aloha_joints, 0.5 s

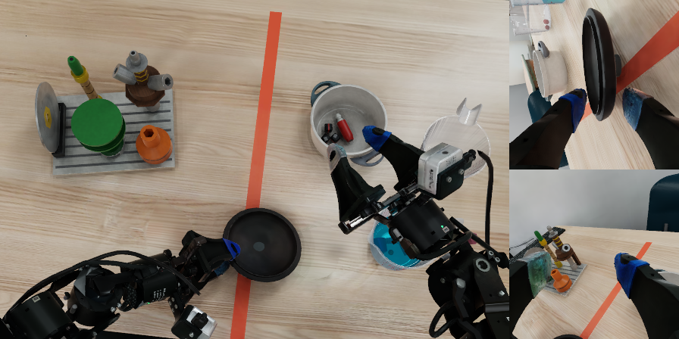R joints -6 43 -19 93 54 28 8, 323 -110 234, 75 67 -2, 61 -70 -37, 51. L joints 0 -35 51 79 67 8 -16, 207 20 46, 44 -75 -50, -36 36 -86, 31. Camera 58 -32 897, 31 4 -95, 12 -99 0
[0.007, -0.619, 0.896, 1.379, 1.174, 0.132, -0.280, 0.34, -0.108, 0.747, -0.331, 1.627, 0.947, 0.491, 0.139, 0.56]

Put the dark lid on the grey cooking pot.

[0.006, -0.636, 0.889, 1.422, 1.154, 0.101, -0.284, 0.00, -0.098, 0.756, -0.379, 1.638, 0.960, 0.460, 0.164, 0.55]
